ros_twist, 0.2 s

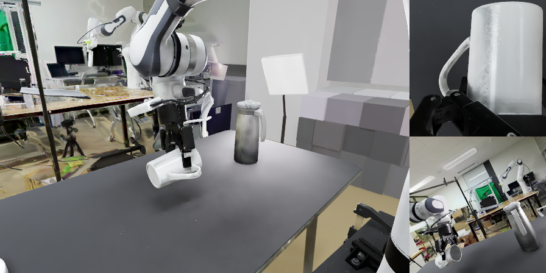R 513 81 129, -30 6 -95, 95 -4 -30, 80. Camera -27 411 420, 75 -58 -32, -61 -79 0

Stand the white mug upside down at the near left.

twist: {linear: {x: -0.073, y: 0.122, z: -0.015}, angular: {x: 0.73, y: -0.08, z: -0.05}}
gripper: {position: 0.041}
